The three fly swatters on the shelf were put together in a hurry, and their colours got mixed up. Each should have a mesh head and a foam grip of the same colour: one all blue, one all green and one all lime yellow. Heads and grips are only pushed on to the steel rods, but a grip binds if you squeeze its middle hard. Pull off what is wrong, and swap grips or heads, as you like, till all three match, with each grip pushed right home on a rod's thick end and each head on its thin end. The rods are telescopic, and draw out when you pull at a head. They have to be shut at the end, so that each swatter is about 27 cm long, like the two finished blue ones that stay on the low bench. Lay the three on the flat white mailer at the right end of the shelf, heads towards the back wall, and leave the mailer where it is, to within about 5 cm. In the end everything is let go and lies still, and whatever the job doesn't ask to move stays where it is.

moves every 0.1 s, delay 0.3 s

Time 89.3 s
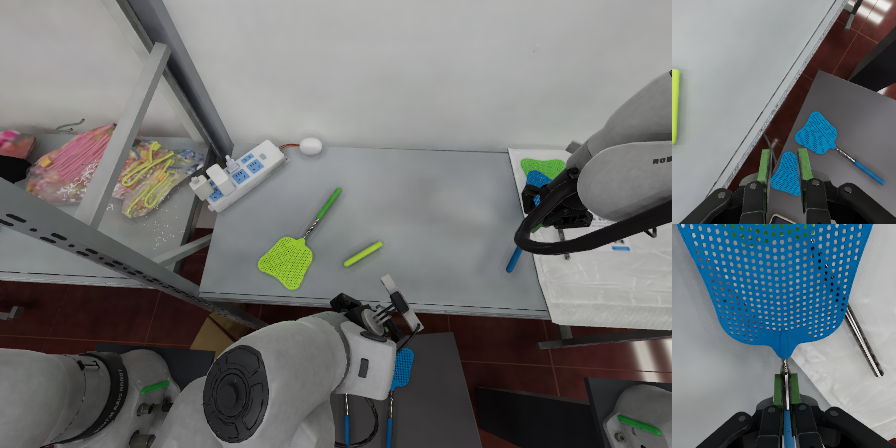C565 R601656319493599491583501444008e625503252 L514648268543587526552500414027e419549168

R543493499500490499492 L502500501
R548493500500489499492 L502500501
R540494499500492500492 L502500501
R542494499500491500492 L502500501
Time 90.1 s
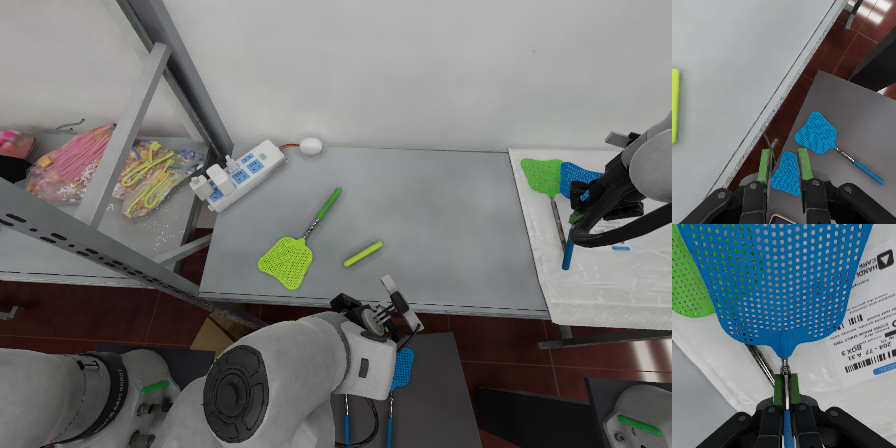C565 R625656322496600492591501458008e631503251 L514648268543587526552500414027e419549168

R542493503501490500492
R547493505501489500492
R539493504500491500492
R541494505500491499492
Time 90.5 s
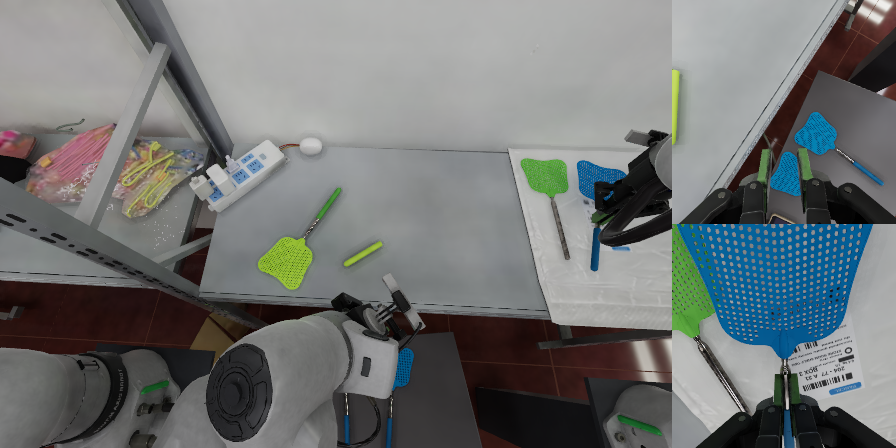C565 R636655322496600492593501464008e634503251 L515648268542587526552500415027e420549169

R542495506500491499492
R548496507500489499492
R541498506499491499492
R543499506499491499492
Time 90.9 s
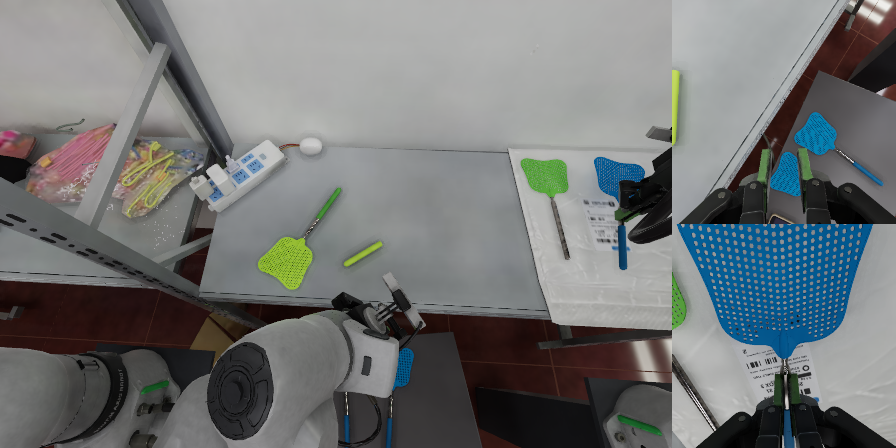C565 R649654324497600493596501473008e637503251 L515648268542587526552500415027e420548169

R545501507499490499492
R547502507499490499492
R541502506499491499492
R536506506499492499492
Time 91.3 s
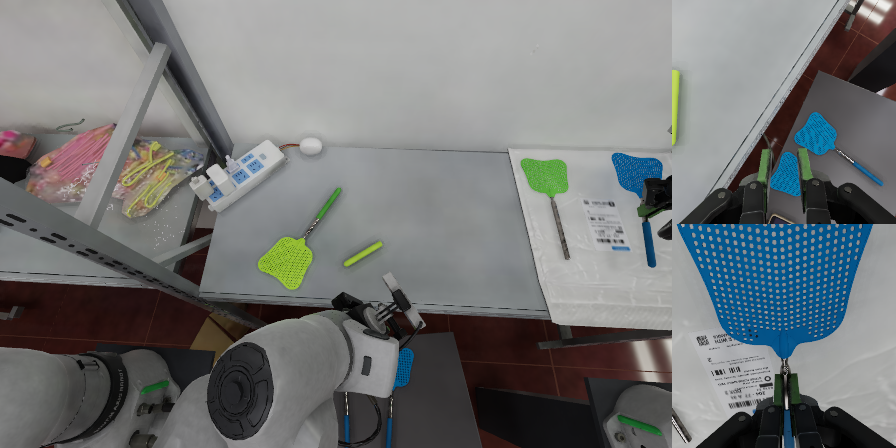C565 R660653325498600495598501481008e639503252 L515648268542587526552500415027e420548169

R530509505499493499492
R526511505499494499492
R523512505499495499492
R517513506499497500492
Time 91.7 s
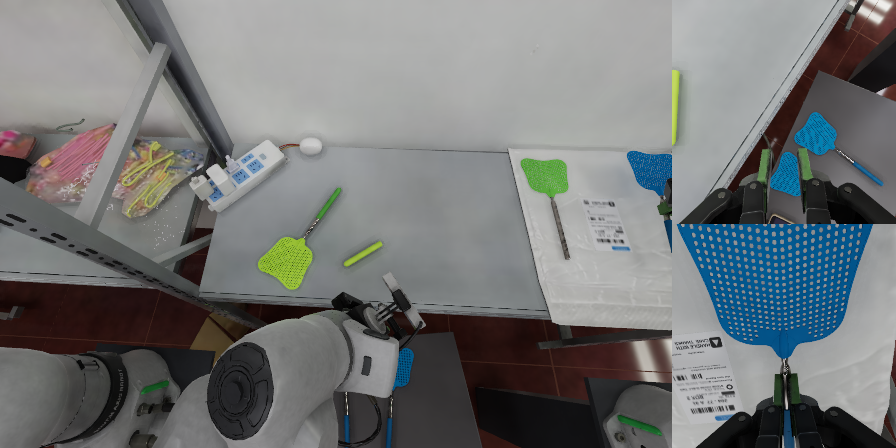C565 R671653326499600495599500488008e641504255 L515648268542587526552500415027e420548169

R512513506
R509513506
R507513506
R506513506
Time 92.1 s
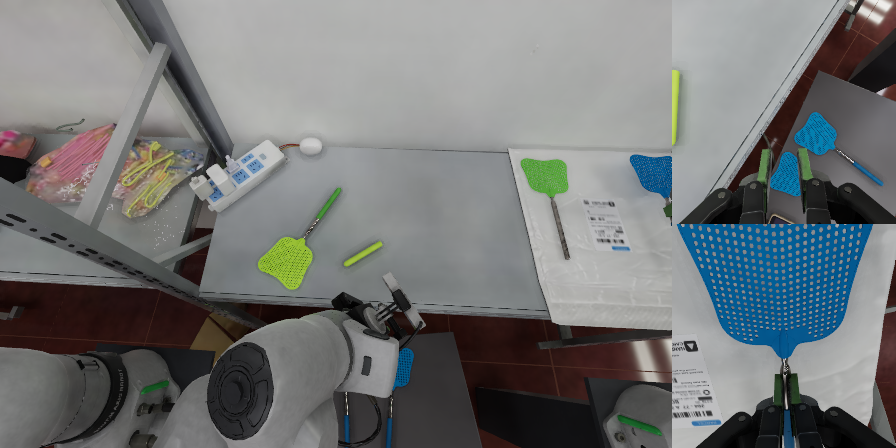C565 R676656326499600493600500492008e642506258 L515648268542587526552500415027e420548169

R506512507
R505511507
R505508507
R505506507503499499492
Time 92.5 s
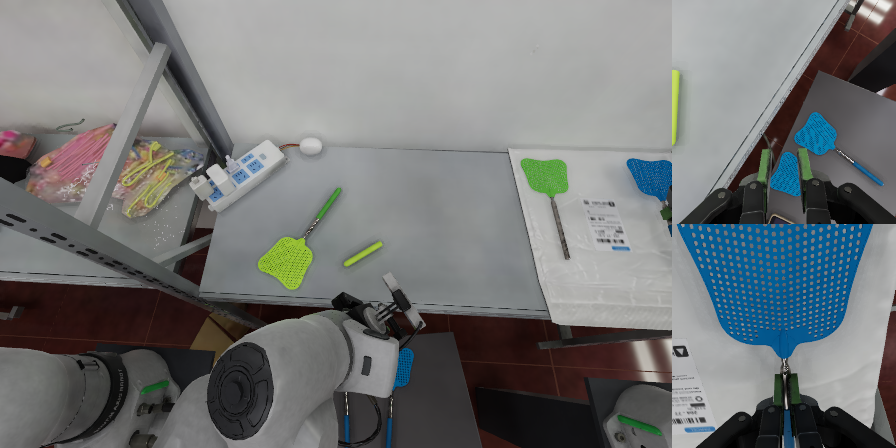C565 R677659326499600492600501492008e643507261 L515648268542587526552500415027e420548169

R505504507503499499492
R505503507503499499492
R505503507503499499492
R505503507
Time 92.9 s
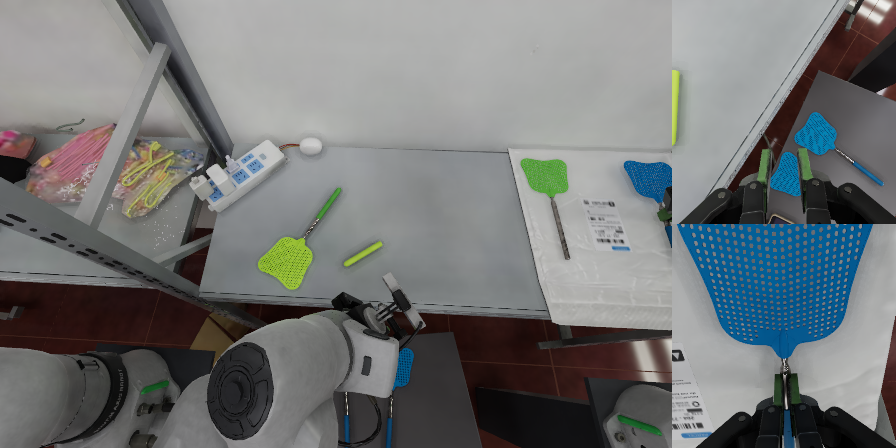C565 R677660326499600492600501492008e643508263 L515648268542587526552500415027e420548169

R505503507
R505503507
R505503506
R505504505
R503504503
R503503503
R502503502
R502503502
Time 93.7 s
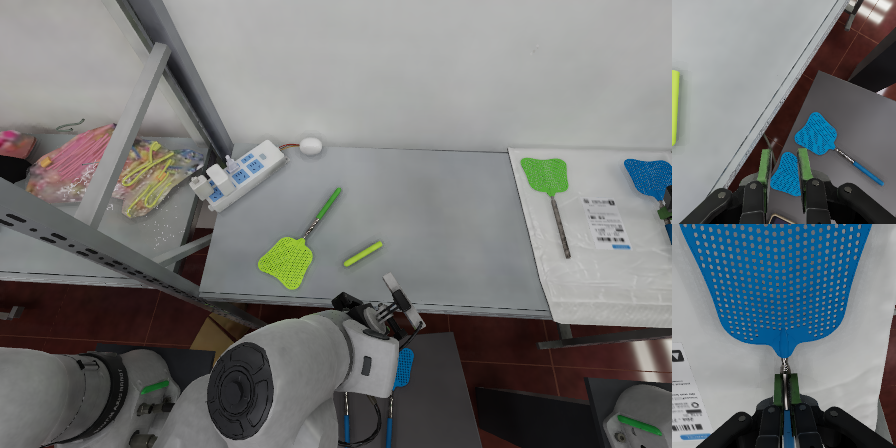C565 R678660327499600493600500493008e643508263 L515648268542587526552500415027e420548169

R502503502
R502503502
R502503502
R502502502
R502502501
R502501501
hold
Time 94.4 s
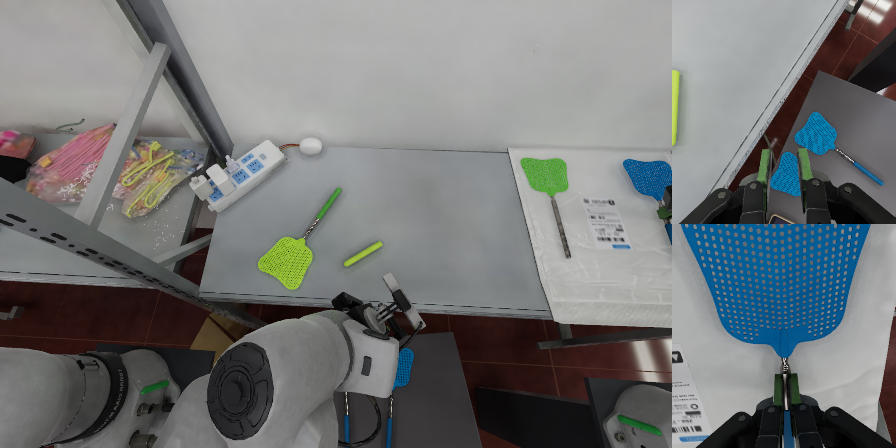C565 R678661327499600494600500493008e643508263 L515648268542587526552500415027e420548169

hold
hold
R501500500500500500519
R501500500500500500519
R500500500500500500518
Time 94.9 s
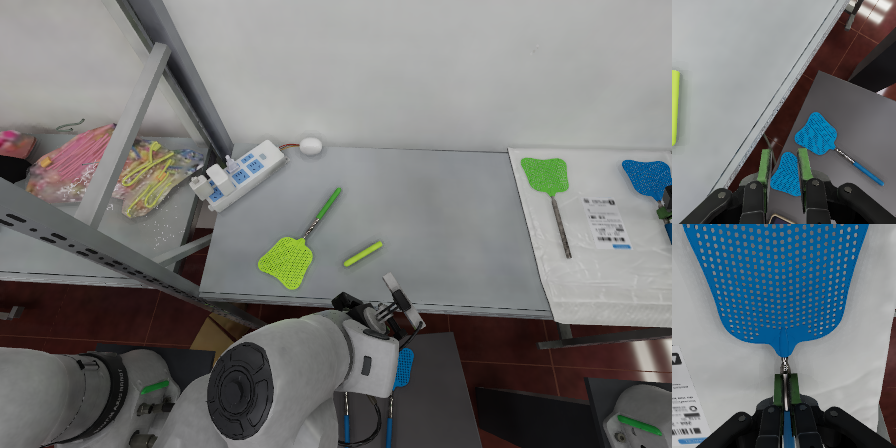C565 R678661327500600494600500493008e643508264 L515648268542587526552500415027e420548169

R499499500499500500510
R498499500
R498498500
R498498499
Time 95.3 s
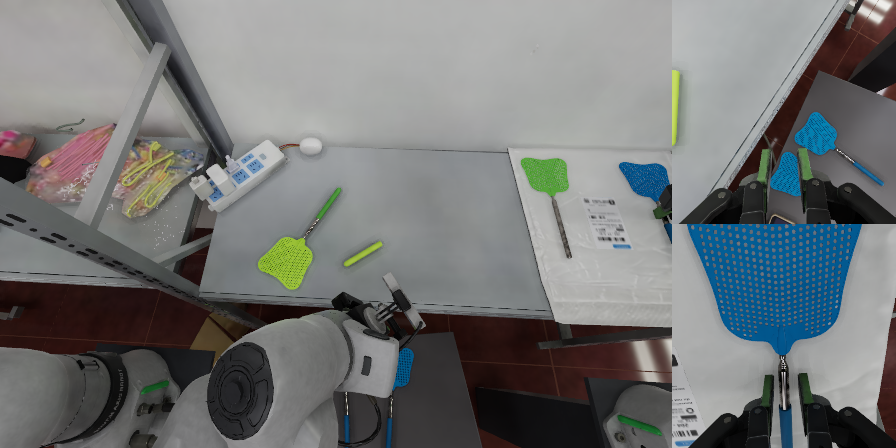C565 R679662327500600494600500493027e643509264 L515648268542587526552500415027e420548169

R497498499
R497497499
R497497499
R497497499
R497497498
R497494498
R497490498
R494482498499499501500
R491474498499498501500
R480466496499494501500
R468461494499490501500
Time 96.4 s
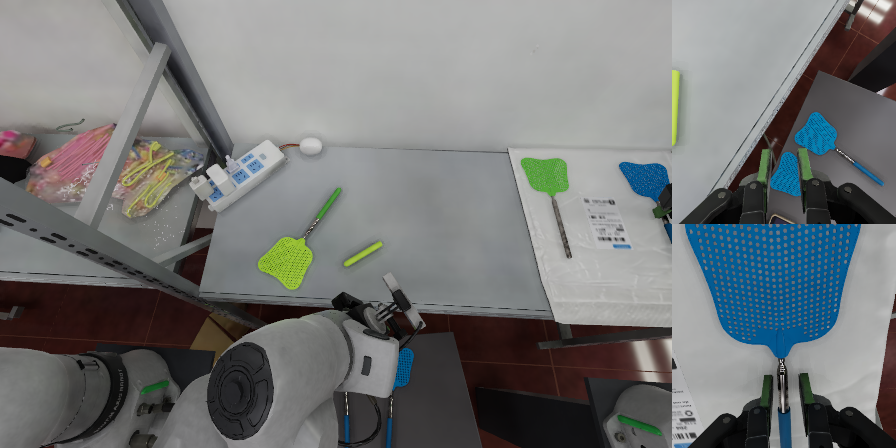C565 R679662328500600495600499494027e643509265 L515648268542587526552500415027e420548169

R455464491498487501500
R446470487498485501500
R447478484498486501500
R447483483498485501500
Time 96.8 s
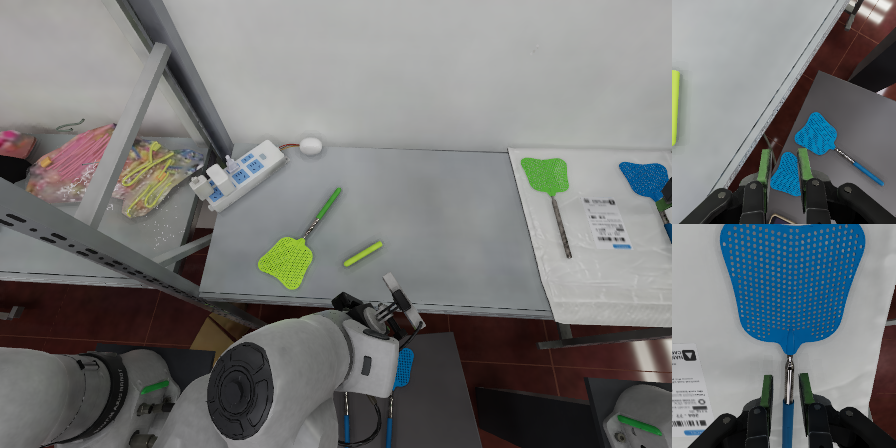C565 R676656331501600496600499501027e642507260 L515648268542587526552500415027e420548169

R448486483498484501500
R449487483498483501500
R448487484498482501500
R448487484498481501500
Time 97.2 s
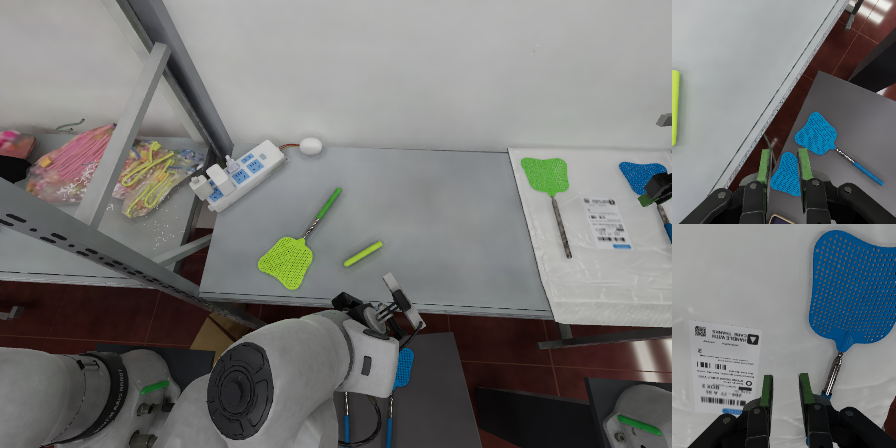C565 R664651331501600496599500515027e639504254 L515648268542587526552500415027e420548169

R450486484498481500500
R450486484498481500500
R451486484498480500500
R453487484498481500500
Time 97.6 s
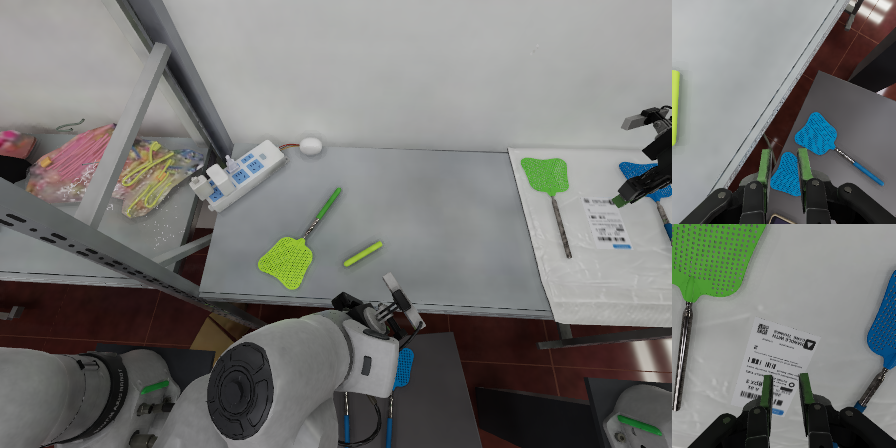C565 R647650331501600496594501534027e636503251 L515648268542587526552500415027e420548169

R453487484498480500500
R453487484498480499500
R454487484498481499500
R454487484498481499500
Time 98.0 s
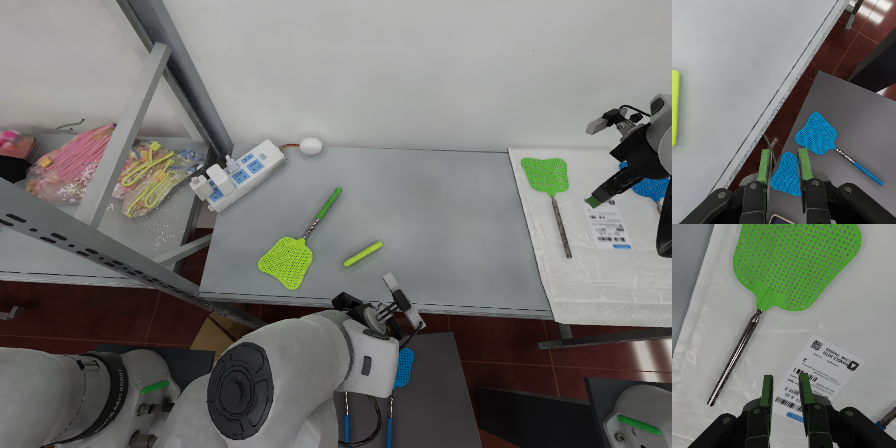C565 R632649331501600497586501551027e633502249 L515648268542587526552500415027e420548169

R455487486498480499500
R457487487498481499500
R456487489498481499500
R455487490498481499500
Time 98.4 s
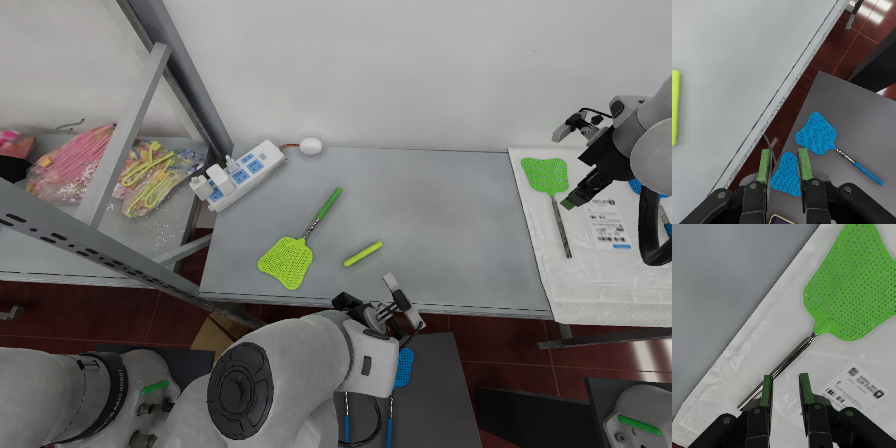C565 R619648330501600497576501565027e631502248 L515648268542587526552500415027e420548169

R456487491498481499500
R455488491498481499500
R455490492498481498500
R456492492498481498500
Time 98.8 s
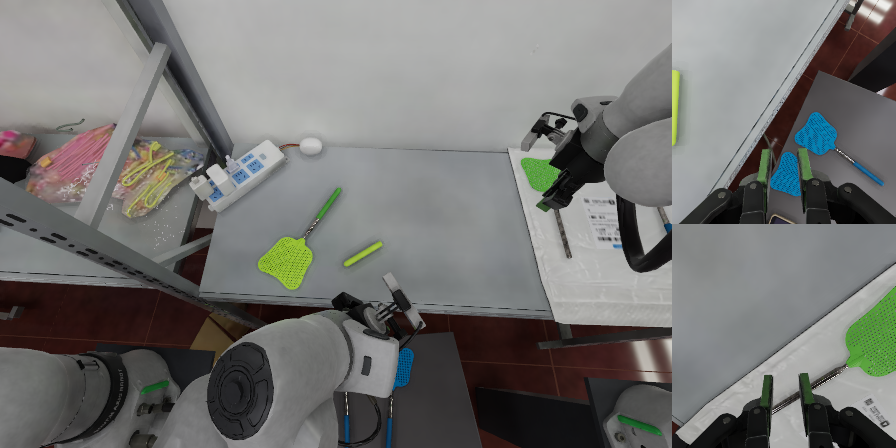C565 R603646328500600498560501580027e628501247 L515648268542587526552500415027e420548169

R455495493497481498500
R456497494497480498500
R457499495497481498500
R456500496498481497500
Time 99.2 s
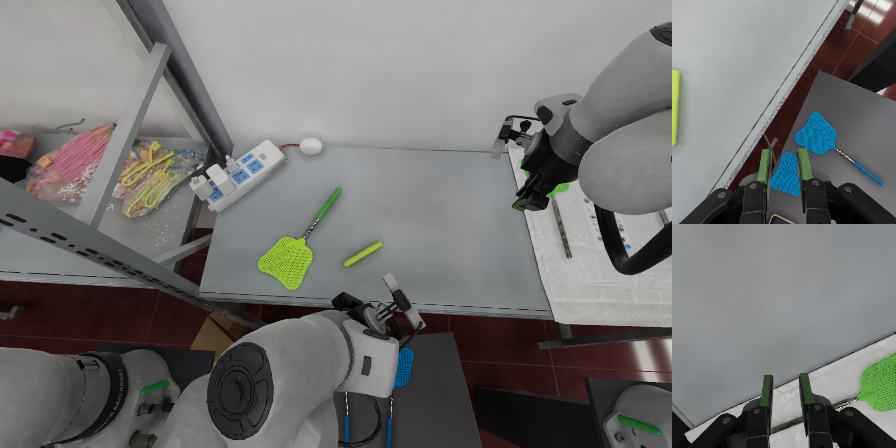C565 R588643327500600499544501590027e625502247 L515648268542587526552500415027e420548169

R456502496498481497500
R457502496498481497500
R456503497498481497500
R456504498498480497500
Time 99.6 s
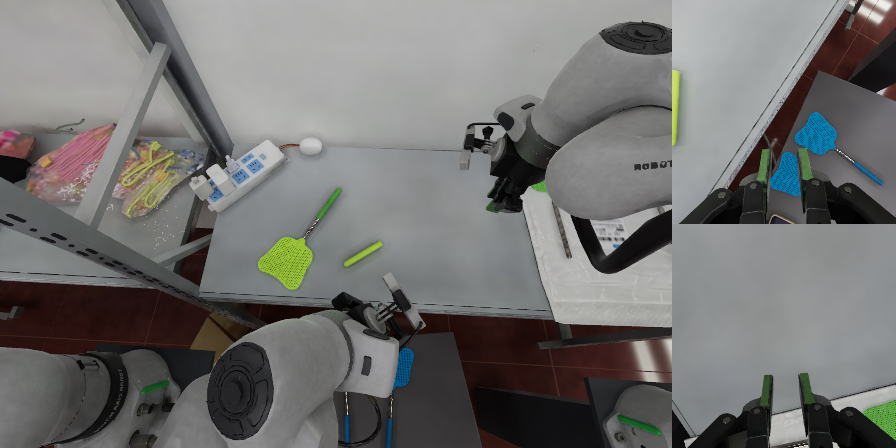C565 R576643327499600499528501596027e622503249 L515648268542587526552500415027e420548169

R457504498499481497500
R457504498499480496500
R457504498499480496500
R457504499499481496500
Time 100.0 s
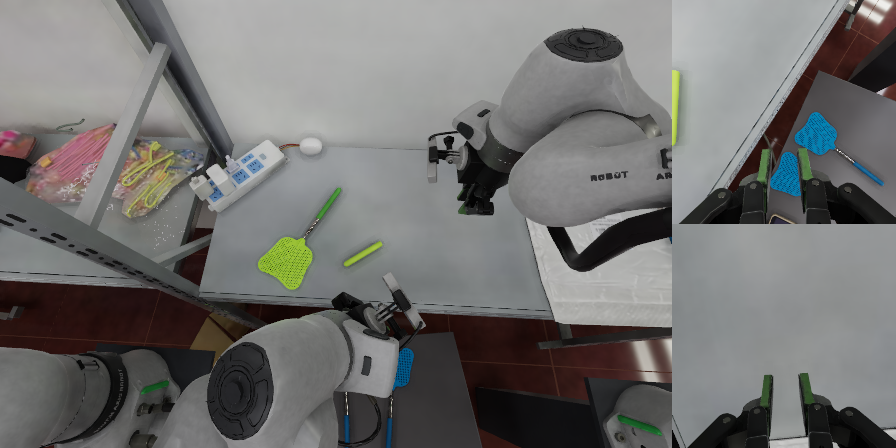C565 R559644326499600499507501600027e617506254 L515648268542587526552500415027e420548169

R456504499499481496500
R456504500499481496500
R457505500499481496500
R456505500500480496500
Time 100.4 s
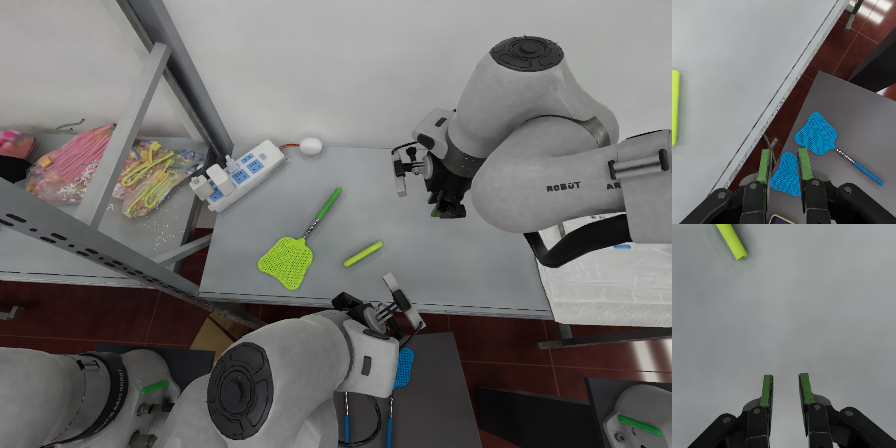C565 R545646325498600499488500599027e611509258 L515648268542587526552500415027e420548169

R456505500500480496500
R456505500500481496500
R456504501500481496500
R455504502500480496500
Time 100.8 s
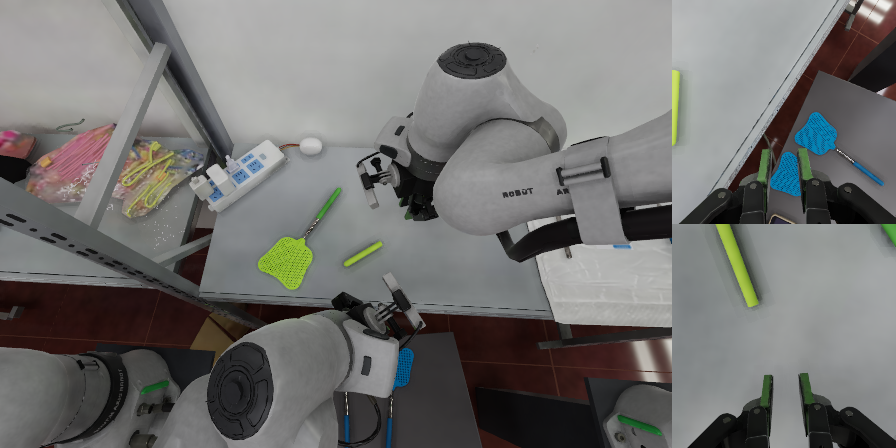C565 R531647325498600499470500595027e606514263 L515648268542587526552500415027e420548169

R456504502501480496500
R455505502501480496500
R454505502501480496500
R455505502501481496500
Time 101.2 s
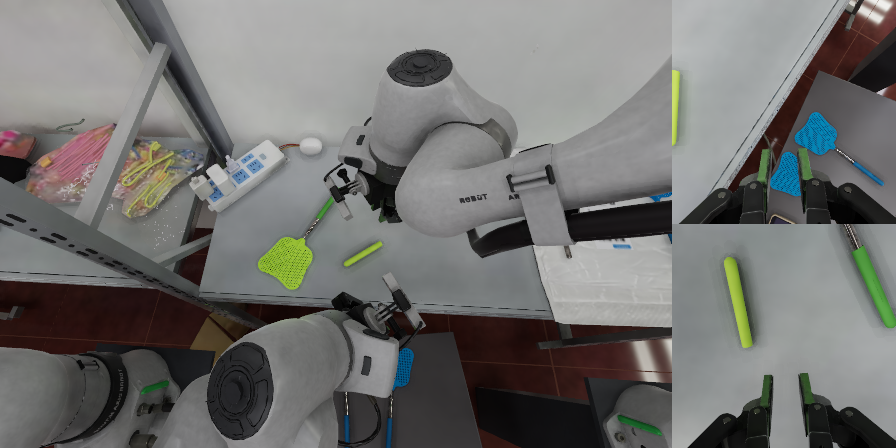C565 R517648325497600499452500588027e600519267 L515648268542587526552500415027e420548169

R454505502501481496500
R456505502501482496500
R460504503501483496500
R470503503502487496500
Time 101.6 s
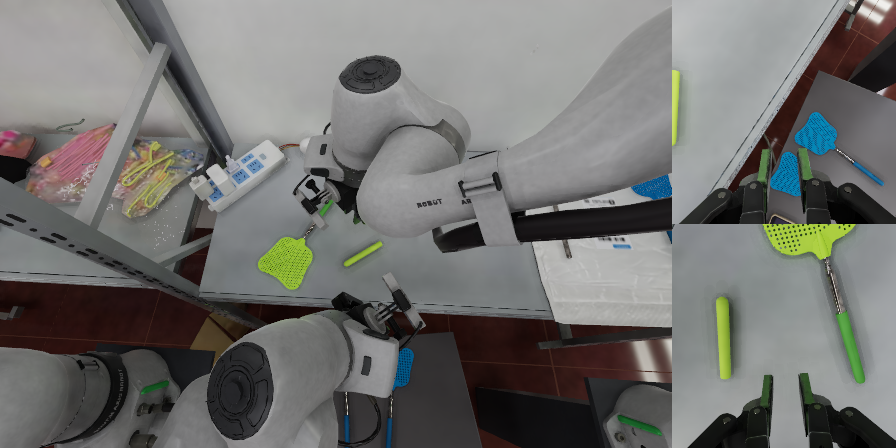C565 R504650324497600499438499578027e595525271 L515648268542587526552500415027e420548169

R475503503502489496500
R480502503502490496500
R483500502502491496500
R486499502502492496500
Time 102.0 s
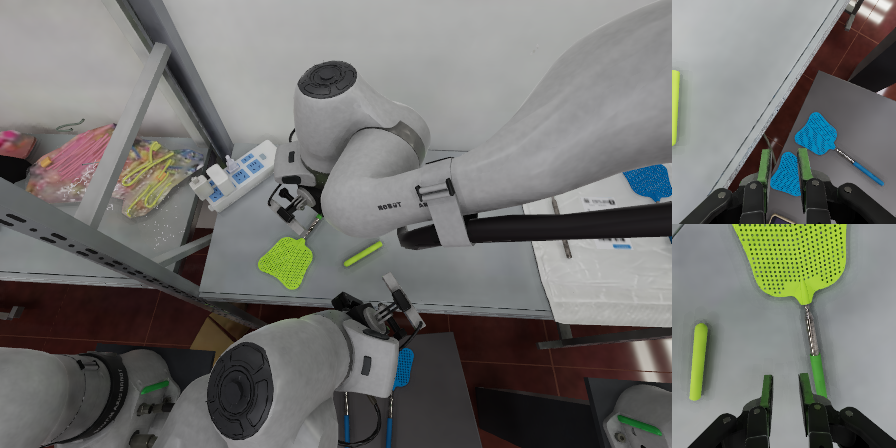C565 R491651324496600498425498566027e588534274 L515648268542587526552500415027e420548169

R488499501502493495500
R491499500502494495500
R492499500502495495500
R492498500502495496500
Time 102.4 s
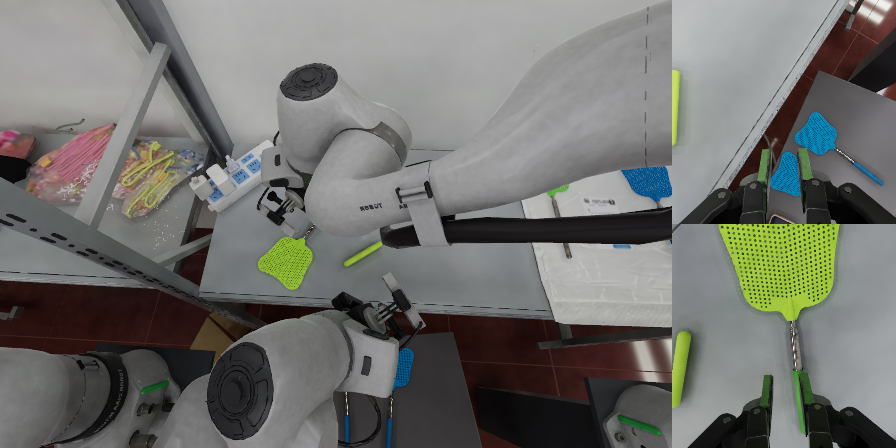C565 R486652325496600498421498561027e585538275 L515648268542587526552500415027e420548169

R492498500502495496500
R495498500502496495500
R498498499502497495500
R500498499502498495500
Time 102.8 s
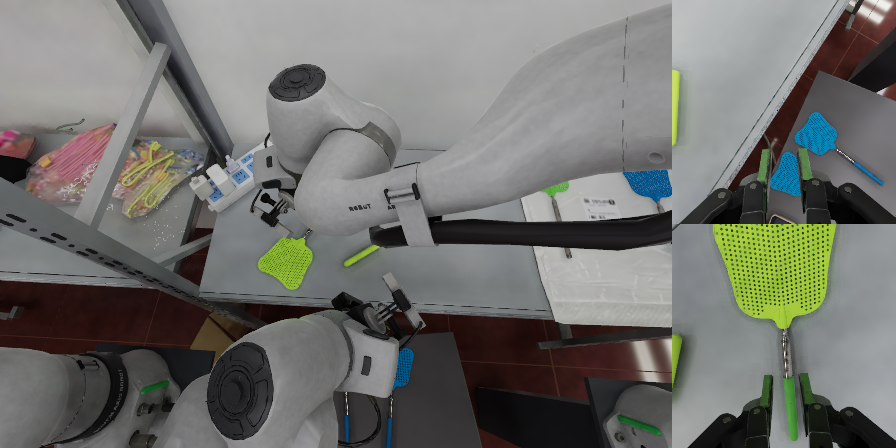C565 R482653325496600498418498557027e583541275 L515648268542587526552500415027e420548169

R501497499502498495500
R502497499502498495500
R503496499502498496500
R503496499503498496500
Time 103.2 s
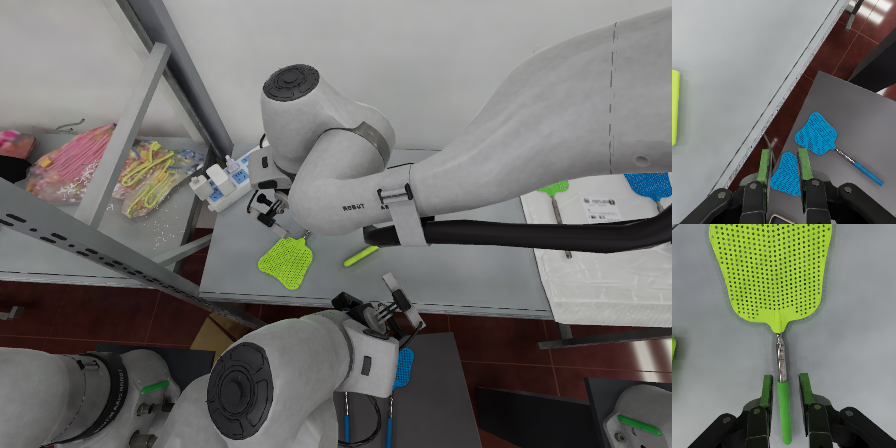C565 R480653325496600498417498556027e582543275 L515648268542587526552500415027e420548169

R503496498503499496500
R503496498503499496500
R503496498502499496500
R503496498502499496500
R503496498502499496500
R503496498502499496500
R503496498502499496500
R503497498502499496500
R502497499502500497500
R502498500
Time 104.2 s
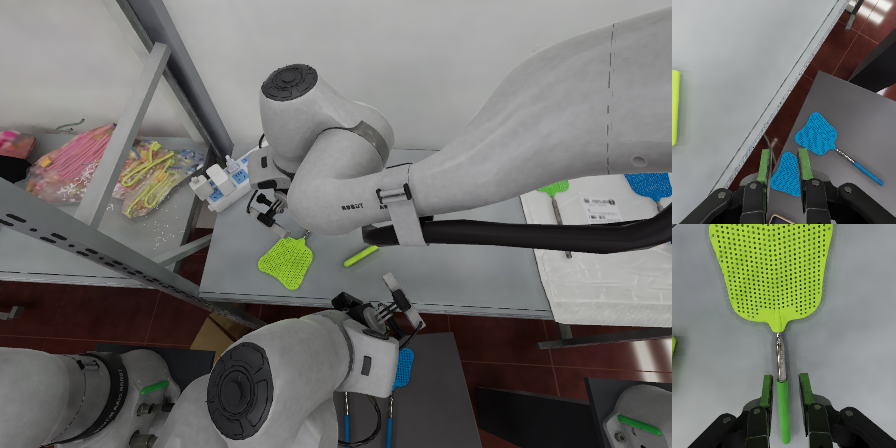C565 R480653325496600498417498555027e582543275 L515648268542587526552500415027e420548169

R502499501
R503499502
R503499502
R503499502
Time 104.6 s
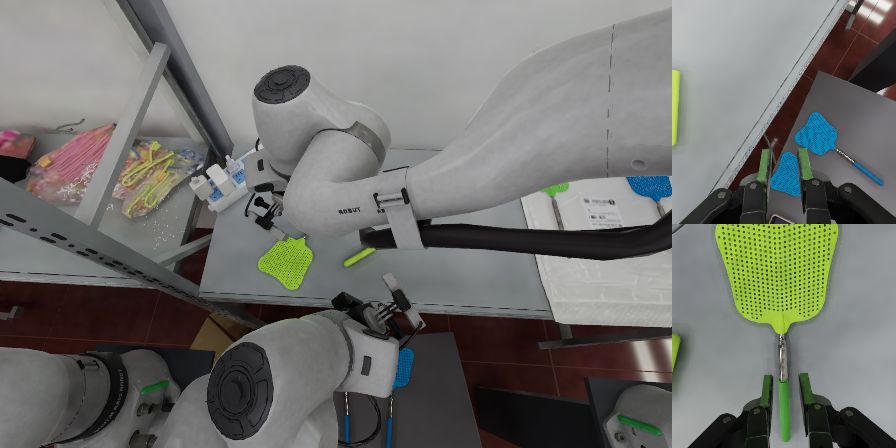C565 R480652324499600499415499553027e581543275 L515648268542587526552500415027e420548169

R503499502
R503500502
R502500501
hold
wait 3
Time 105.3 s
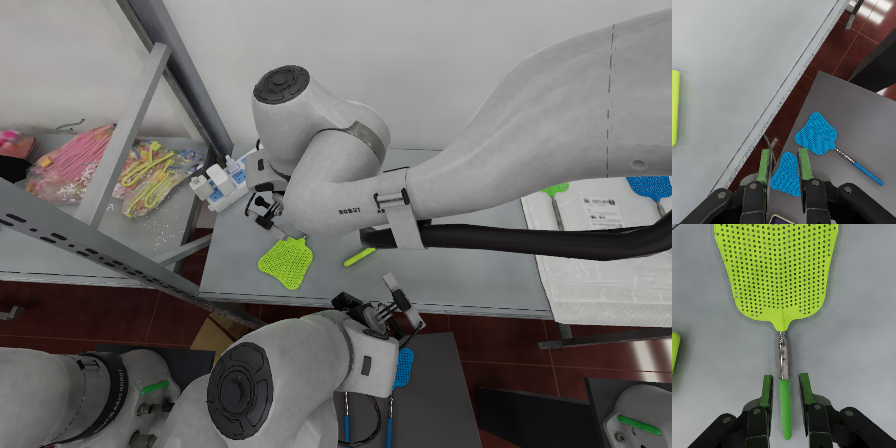C565 R481652325499600499416500554027e581543275 L515648268542587526552500415027e420548169

hold
hold
hold
R501502500
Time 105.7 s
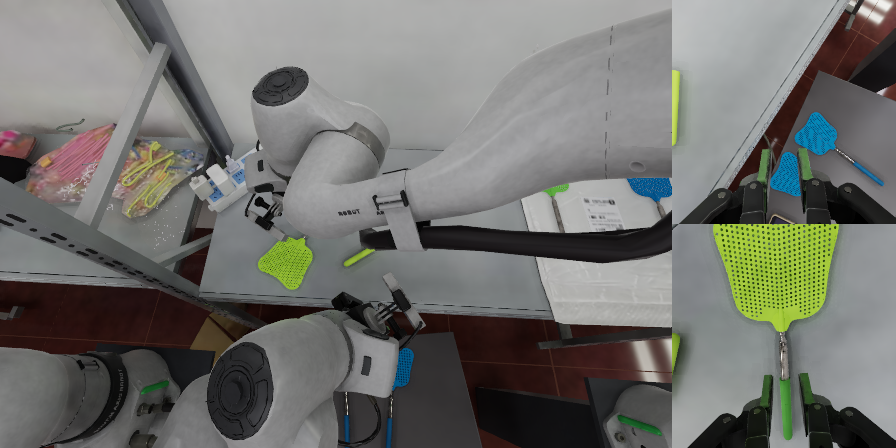C565 R481653325500600500416500555027e581543274 L515648268542587526552500415027e420548169

R501506499
R500514498
R499519497
R499523496
R498522497
R496520498
R494518499
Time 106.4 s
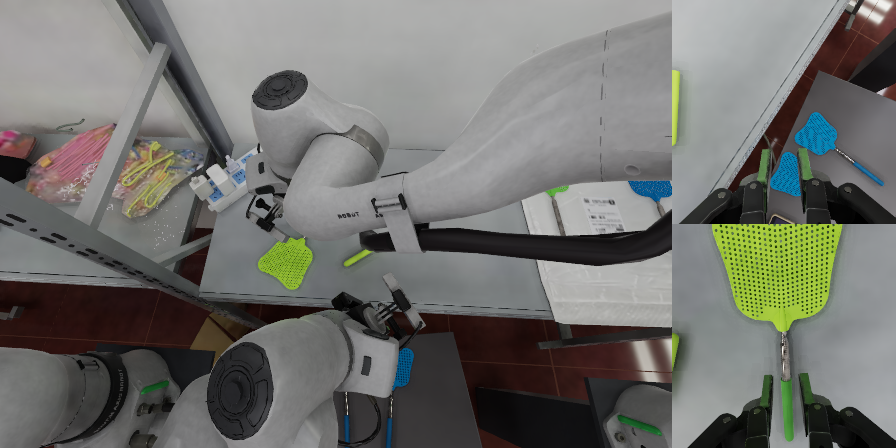C565 R481654325501600500416501555027e580544274 L515648268542587526552500415027e420548169

R493516500
R492516500501500503500
R492516501501500503500
R492515501500500503500
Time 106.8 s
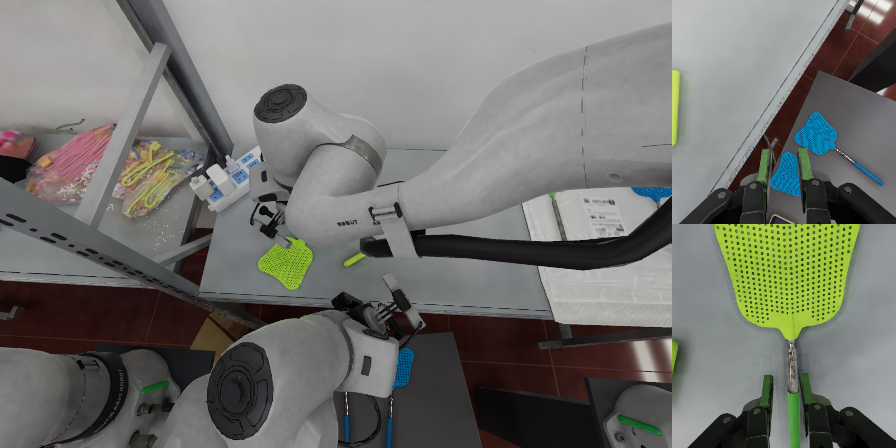C565 R483658323503600499416503555027e580545275 L515648268542587526552500415027e420548169

R492514501500500504500
R492511502500500504500
R491509503500500504500
R492508502500500504500
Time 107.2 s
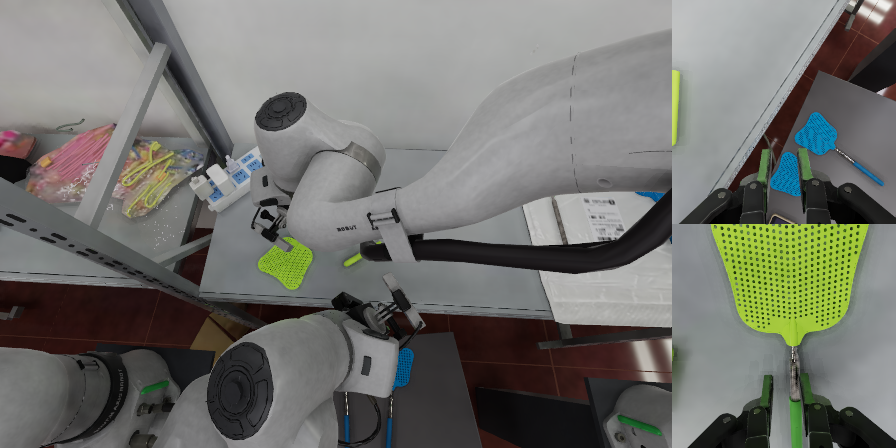C565 R483661323503600500416503555027e579547275 L515648268542587526552500415027e420548169

R492507502500500504500
R492507502500500504500
R492507502500500504500
R492507502500500503500
R494507502
R496505501
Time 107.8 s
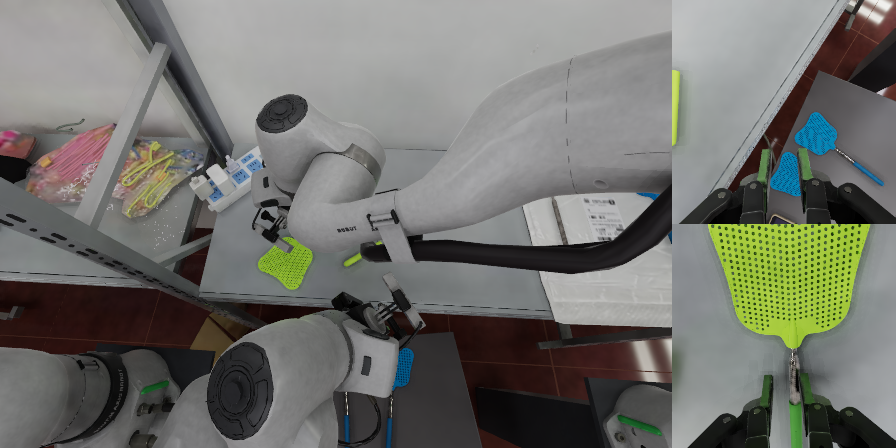C565 R483662323503600500416503555027e579547275 L515648268542587526552500415027e420548169

R496503502
R496501502
R496501501
R497501501
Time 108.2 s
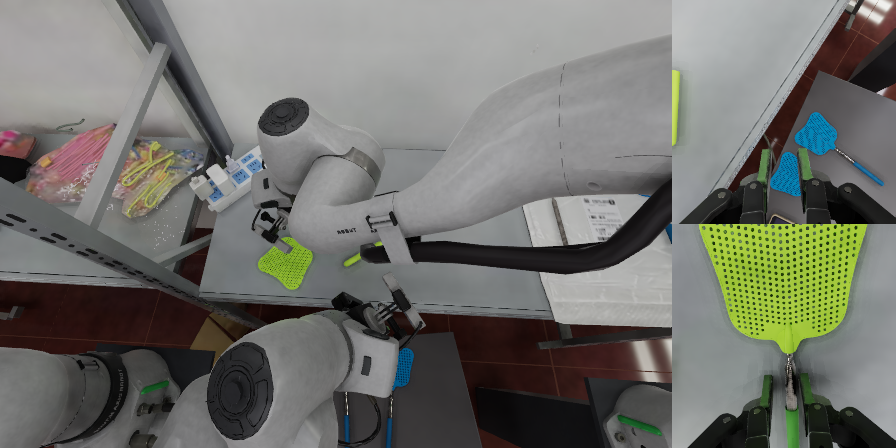C565 R482663323501600500416501555027e579548275 L515648268542587526552500415027e420548169

R497502501
R497502501
R497502501
R497502501
R497502501
R497501501
R498501500
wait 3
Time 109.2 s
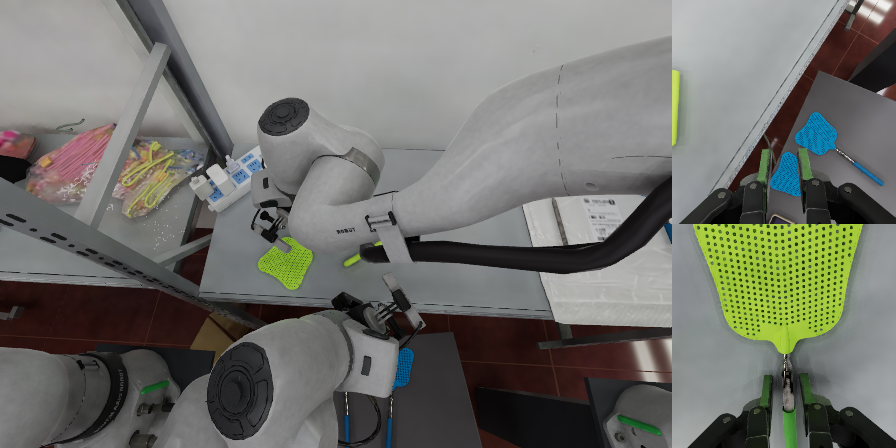C565 R481663324501600500416501555027e578548275 L515648268542587526552500415027e420548169

hold
R499500500500499501473
R499500499500499501473
R500500499500499501476
R501500499500499500485
R501500499500499500492
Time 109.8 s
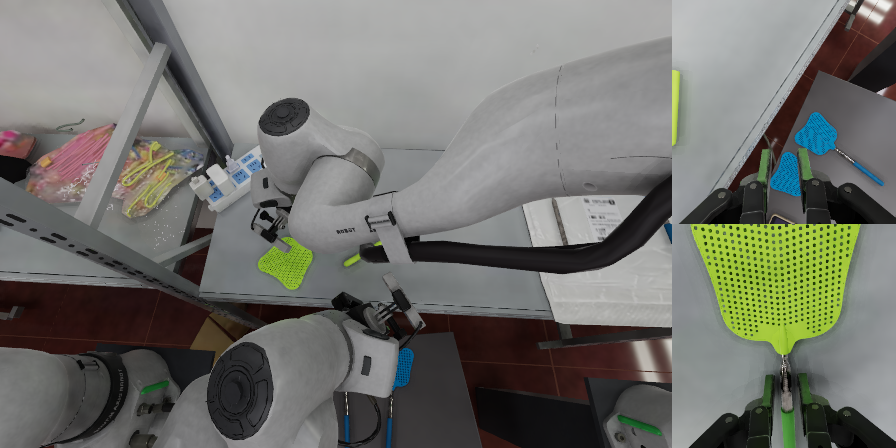C565 R481664324500600500416500555020e578549275 L515648268542587526552500415027e420548169

R501500499500499500492
R501500499500499500492
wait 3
R501500498
R501500498
R501500498
R501495498
R501490498
R502478498
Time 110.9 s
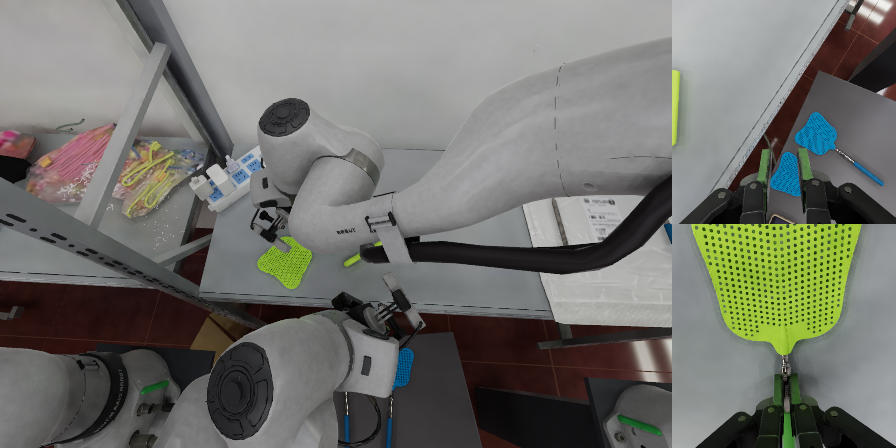C565 R480664324500600500416500555009e578549275 L515648268542587526552500415027e420548169

R502466499
R504463500
R506464499
R510474497498516498492
R512484495497532497492
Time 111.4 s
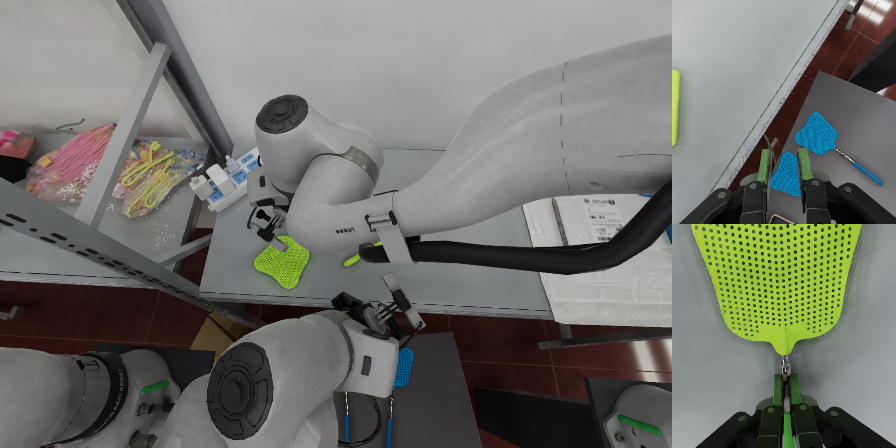C565 R479660324498600501416498554009e579548275 L515648268542587526552500415027e420548169

R512490494496552497492
R513493495497566497492
R511493495498574497492
R509491494498577497492
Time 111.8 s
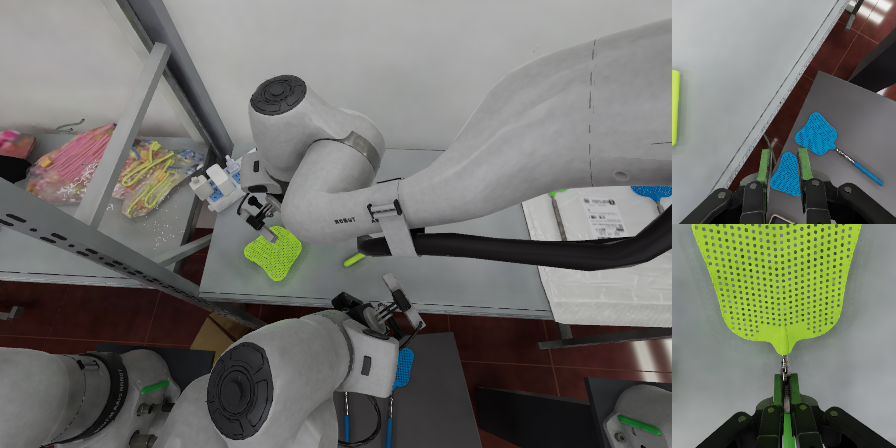C565 R477654325497600502422496563009e580545274 L515648268542587526552500415027e420548169

R508490494499578497492
R507489495499579498492
R507489497499580498492
R506490497499580499492
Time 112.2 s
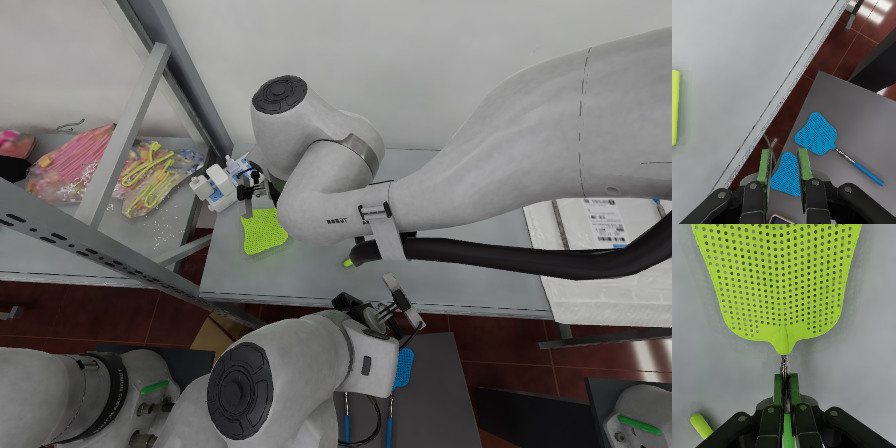C565 R479655325498600500488500599009e577544271 L515648268542587526552500415027e420548169

R506490498499580499492
R505491497499580499492
R505491497499580499492
R504491497499580499492
